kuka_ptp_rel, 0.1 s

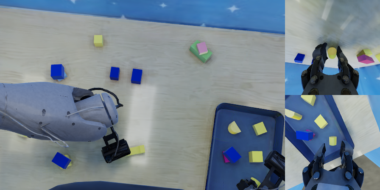R joints -123 -87 90 -136 -91 34 70, 221 -294 58, 36 -22 -91, -52 -85 0, 47. L joints 1 -65 36 -96 77 -46 -32, 350 142 17, 14 7 -99, -51 86 -1, 28. Camera 197 -4 1020, 23 3 -97, 14 -99 0

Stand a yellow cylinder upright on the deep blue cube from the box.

R: GRIP(47.7)
L: PTP_REL {A1 -2.55, A2 1.65, A3 0.61, A4 -0.73, A5 -1.58, A6 2.16, A7 3.71}
L: GRIP(10.5)
